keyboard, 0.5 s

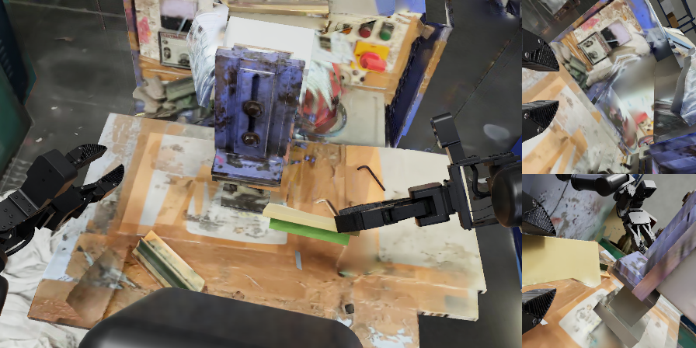R 180 685 435, -92 39 -3, 29 72 63, 61. L -211 707 546, 44 37 82, 72 41 -56, 34. Camera 841, 6 80 60, 100 -7 0

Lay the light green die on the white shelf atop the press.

R> a52 r39 s2 k14 q3 j10 x15 L> d53 r24 s11 i24 e15 j13 x2
